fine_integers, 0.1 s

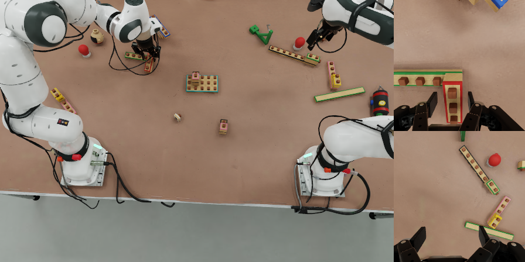R 399 -448 301, 0 0 -100, 53 -85 0, 89. L 489 282 49, -2 2 -100, -16 -99 -1, 56. Camera -307 -3 1138, 36 2 -93, 5 -100 -1
39927,-44836,30134,-30186,-8645,36,8890,48928,28237,4901,-31174,2455,374,5554

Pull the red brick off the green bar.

39940,-44831,30137,-30182,-8646,34,8900,49141,28131,4315,-31234,2459,296,5101
